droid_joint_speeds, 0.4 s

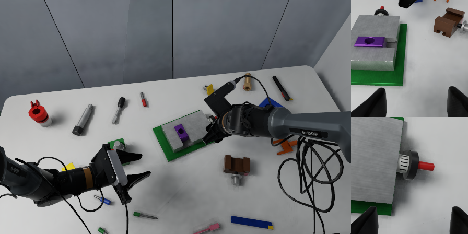R joints 35 110 -58 -47 29 44, 375 -145 87, 49 -6 -87, 40 -87 29, 60. L joints -3 112 -27 71 -63 -9, 269 104 103, 29 -86 -42, -95 -32 2, 52. Camera 10 48 710, 55 -8 -83, -14 -99 0

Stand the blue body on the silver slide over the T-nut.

[-0.29, -0.08, -0.15, 0.44, 0.24, -0.70, 0.00, 0.00, 0.00, 0.00, 0.00, 0.00, 0.00, 0.48]
